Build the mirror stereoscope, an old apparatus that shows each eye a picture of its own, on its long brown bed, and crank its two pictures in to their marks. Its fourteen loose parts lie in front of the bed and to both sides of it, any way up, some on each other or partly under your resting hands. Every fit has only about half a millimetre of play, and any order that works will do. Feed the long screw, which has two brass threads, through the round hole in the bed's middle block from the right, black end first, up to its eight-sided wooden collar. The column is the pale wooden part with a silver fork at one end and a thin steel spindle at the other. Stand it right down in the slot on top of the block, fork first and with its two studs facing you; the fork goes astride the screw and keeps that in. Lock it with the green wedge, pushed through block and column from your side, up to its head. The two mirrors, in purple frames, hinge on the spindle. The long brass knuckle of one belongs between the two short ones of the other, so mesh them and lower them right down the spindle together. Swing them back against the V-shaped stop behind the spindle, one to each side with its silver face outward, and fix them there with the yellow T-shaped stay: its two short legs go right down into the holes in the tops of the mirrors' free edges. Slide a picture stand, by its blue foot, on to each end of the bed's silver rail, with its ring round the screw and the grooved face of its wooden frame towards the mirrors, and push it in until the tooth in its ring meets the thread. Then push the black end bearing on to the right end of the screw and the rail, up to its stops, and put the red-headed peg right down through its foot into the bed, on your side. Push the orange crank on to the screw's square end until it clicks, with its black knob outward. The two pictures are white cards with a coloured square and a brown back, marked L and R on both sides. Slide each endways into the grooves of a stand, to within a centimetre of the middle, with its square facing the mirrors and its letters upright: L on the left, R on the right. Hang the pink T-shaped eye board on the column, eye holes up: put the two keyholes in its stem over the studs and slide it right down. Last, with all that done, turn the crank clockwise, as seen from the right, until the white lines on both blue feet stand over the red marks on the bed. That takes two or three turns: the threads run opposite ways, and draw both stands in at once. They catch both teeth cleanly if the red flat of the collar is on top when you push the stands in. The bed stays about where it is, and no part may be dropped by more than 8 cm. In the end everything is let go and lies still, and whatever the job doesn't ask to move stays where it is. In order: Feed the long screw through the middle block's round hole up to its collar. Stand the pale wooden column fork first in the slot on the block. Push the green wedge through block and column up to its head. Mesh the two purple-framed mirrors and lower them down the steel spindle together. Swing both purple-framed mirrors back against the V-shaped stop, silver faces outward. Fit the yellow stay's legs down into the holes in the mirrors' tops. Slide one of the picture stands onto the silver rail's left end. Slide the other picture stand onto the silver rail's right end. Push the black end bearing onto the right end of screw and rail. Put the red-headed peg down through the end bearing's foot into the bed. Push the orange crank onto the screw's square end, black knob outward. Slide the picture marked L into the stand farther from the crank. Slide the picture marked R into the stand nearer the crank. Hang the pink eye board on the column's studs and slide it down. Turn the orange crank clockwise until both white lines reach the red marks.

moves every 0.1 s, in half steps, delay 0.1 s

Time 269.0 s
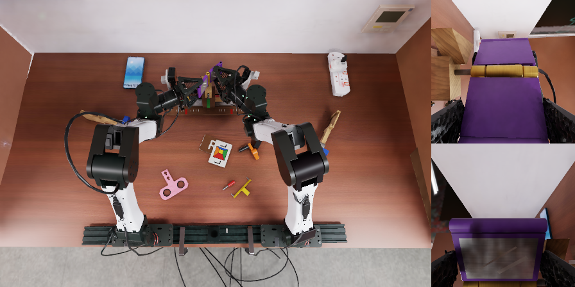C572 R500681373432499573500600501064 L489682360590500544502400497064

R501492503503496502490 L503490499494500498490
R501494503 L503490499495500497490
R501494503 L503490499
R501494503 L503492499
